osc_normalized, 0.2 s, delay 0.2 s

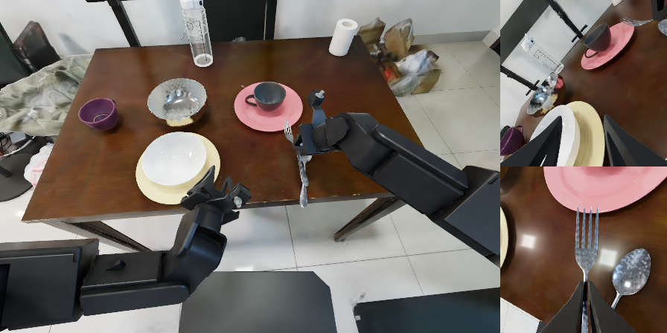R 551 -95 78, 36 43 -83, 29 -90 -33, 6. L 444 93 113, 97 -13 -22, -24 -71 -66, 43. Base. Camera 218 26 548, 50 0 -87, 0 -100 0

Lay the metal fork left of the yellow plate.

[0.024, 0.139, 0.024, 0.091, 0.016, -0.158, 1.00, 0.000, 0.000, 0.000, 0.000, 0.000, 0.000, 0.12, 0.000, 0.000, 0.000]
